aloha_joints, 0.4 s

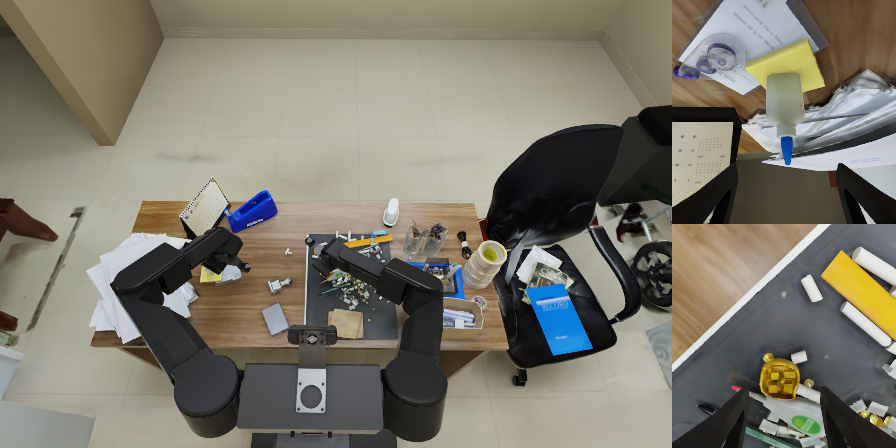R joints -55 15 78 -74 -58 -8 70, 489 -4 55, 15 17 -97, 77 -64 1, 50. L joints 73 -45 -91 76 34 -69 -77, 476 379 133, 19 56 -81, -94 33 1, 68. Camera -108 -45 1263, 54 0 -84, 1 -100 0
[1.266, -0.781, -1.594, 1.333, 0.587, -1.207, -1.342, 0.68, -0.962, 0.266, 1.363, -1.289, -1.011, -0.131, 1.213, 0.50]

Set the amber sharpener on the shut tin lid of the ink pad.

[1.266, -0.781, -1.594, 1.333, 0.587, -1.207, -1.342, 0.69, -0.915, 0.235, 1.385, -1.196, -0.996, -0.121, 1.150, 0.51]
